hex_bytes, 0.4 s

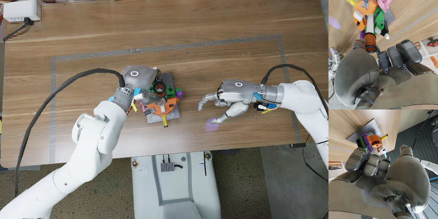R 143 679 92, -57 68 -46, 68 7 -73, 45, tips -59 -133 237, -57 -187 236, -27 -142 136, -6 -143 132, 16 -145 128. L -20 658 170, 27 96 -5, -7 7 99, 34, tips -50 147 227, -49 192 228, -21 153 128, -1 156 123, 20 157 118. Camera 888, 0 99 16, 100 0 0

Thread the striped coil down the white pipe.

8008008008008008008078008008008008008008008008008008008008008008008148177F194E78E7A3C70800800800800800800800800800800800800800800800
